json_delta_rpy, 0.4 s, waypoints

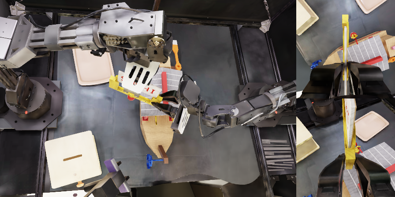R -61 56 252, 35 79 -50, 92 -40 1, 12. L -36 114 346, 2 0 -100, 92 -40 2, 3. Camera -255 197 861, 31 -18 -93, -4 -98 18

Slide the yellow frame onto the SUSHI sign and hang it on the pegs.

{"right": {"position": {"x": -0.3, "y": -0.1, "z": -0.3}, "rotation": {"roll": 0.0, "pitch": 0.1, "yaw": 0.0}, "grip": 0.00}, "left": {"position": {"x": -0.6, "y": 4.1, "z": -14.0}, "rotation": {"roll": 0.1, "pitch": -0.2, "yaw": 0.2}, "grip": 0.00}}
